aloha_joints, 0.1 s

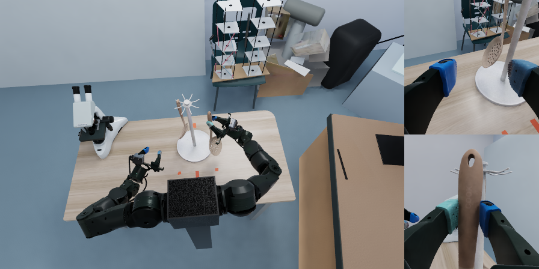R joints 40 43 -51 65 39 44 57, 372 -101 360, 43 80 41, 88 -47 0, 23. L joints 16 -75 26 108 -62 4 -32, 296 170 270, 89 -43 -17, -43 -90 4, 54. Camera -174 -26 1219, 49 -3 -87, -11 -99 -2
[0.272, -1.315, 0.452, 1.885, -1.088, 0.070, -0.558, 0.59, 0.706, 0.747, -0.894, 1.138, 0.675, 0.777, 1.002, 0.25]

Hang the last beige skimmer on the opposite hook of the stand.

[0.275, -1.314, 0.455, 1.884, -1.086, 0.070, -0.558, 0.59, 0.784, 0.697, -0.975, 1.049, 0.690, 0.777, 1.037, 0.00]
